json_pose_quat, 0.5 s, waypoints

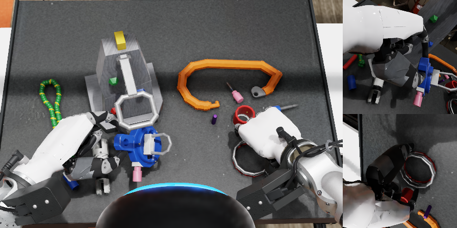R 309 -166 16, 1 0 -100, 87 50 1, 87, tips 6 47 184, -4 153 180, -14 82 116, -32 84 115, -51 89 116. L 286 68 131, 12 -91 -41, -97 -2 -25, 26, tips -2 -79 182, -12 -122 179, -21 -81 116, -38 -83 114, -56 -87 113. Camera 2 17 861, 42 -3 -91, -1 -100 3
{"right": {"position": [0.309, -0.166, 0.016], "rotation": [0.006, 0.499, 0.866, 0.001], "gripper": 0.087, "thumb": [0.006, 0.047, 0.184], "index": [-0.004, 0.153, 0.180], "middle": [-0.014, 0.082, 0.116], "ring": [-0.032, 0.084, 0.115], "little": [-0.051, 0.089, 0.116]}, "left": {"position": [0.286, 0.068, 0.131], "rotation": [0.297, 0.549, -0.634, 0.457], "gripper": 0.026, "thumb": [-0.002, -0.079, 0.182], "index": [-0.012, -0.122, 0.179], "middle": [-0.021, -0.081, 0.116], "ring": [-0.038, -0.083, 0.114], "little": [-0.056, -0.087, 0.113]}}

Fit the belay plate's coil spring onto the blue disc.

{"right": {"position": [0.301, -0.161, 0.010], "rotation": [-0.001, 0.495, 0.869, -0.002], "gripper": 0.092, "thumb": [0.006, 0.047, 0.185], "index": [-0.004, 0.152, 0.180]}, "left": {"rotation": [0.298, 0.550, -0.632, 0.458], "gripper": 0.000}}
